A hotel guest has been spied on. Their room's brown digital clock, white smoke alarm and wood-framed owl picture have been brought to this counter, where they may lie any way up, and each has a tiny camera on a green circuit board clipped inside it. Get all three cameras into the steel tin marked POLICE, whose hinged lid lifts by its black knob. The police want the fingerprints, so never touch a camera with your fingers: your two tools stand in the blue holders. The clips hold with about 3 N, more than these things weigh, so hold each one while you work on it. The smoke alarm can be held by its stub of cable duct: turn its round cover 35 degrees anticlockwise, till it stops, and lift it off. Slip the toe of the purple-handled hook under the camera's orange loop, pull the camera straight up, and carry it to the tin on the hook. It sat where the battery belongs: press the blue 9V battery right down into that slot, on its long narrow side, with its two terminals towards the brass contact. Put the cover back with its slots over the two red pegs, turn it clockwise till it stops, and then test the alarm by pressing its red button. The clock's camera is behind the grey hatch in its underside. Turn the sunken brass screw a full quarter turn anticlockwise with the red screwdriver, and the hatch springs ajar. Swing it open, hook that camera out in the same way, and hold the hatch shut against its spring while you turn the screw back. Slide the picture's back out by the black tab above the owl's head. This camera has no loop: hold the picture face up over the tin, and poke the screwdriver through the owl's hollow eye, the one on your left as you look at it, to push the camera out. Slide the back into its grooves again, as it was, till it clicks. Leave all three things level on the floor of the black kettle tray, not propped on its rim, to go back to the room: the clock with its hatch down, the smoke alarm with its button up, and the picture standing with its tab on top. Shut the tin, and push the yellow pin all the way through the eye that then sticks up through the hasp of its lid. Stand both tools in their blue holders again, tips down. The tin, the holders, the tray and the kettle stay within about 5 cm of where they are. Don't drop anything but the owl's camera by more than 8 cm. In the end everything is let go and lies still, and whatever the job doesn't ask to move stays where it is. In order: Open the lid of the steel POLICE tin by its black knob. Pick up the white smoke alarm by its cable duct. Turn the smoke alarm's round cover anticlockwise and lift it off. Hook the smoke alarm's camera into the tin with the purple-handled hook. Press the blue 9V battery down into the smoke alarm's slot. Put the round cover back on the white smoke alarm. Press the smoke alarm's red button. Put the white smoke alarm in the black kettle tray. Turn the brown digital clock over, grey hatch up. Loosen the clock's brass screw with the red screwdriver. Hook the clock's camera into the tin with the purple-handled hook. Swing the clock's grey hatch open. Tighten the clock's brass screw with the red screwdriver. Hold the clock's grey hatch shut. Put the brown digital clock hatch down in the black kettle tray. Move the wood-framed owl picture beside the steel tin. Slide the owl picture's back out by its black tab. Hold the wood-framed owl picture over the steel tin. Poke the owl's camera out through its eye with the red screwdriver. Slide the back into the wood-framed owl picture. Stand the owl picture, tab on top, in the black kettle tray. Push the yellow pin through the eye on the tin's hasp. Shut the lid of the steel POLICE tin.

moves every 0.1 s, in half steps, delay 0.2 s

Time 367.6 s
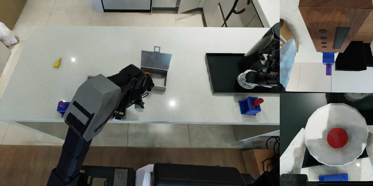C565 R631663347510587548598500480074 L474661309449586501496499400094

hold
hold
hold
hold
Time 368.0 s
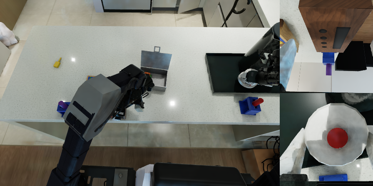C565 R631662347511586549598500480074 L474661309449586501496499400094

R496514498
R492522498498498498490
R492526498
R494522498
R496518500500498498490
R498516500
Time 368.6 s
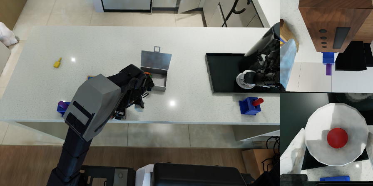C565 R630665347511587549598499481074 L474661309449586501496499400094

R496520498
R498520498
R498522498
R500516500
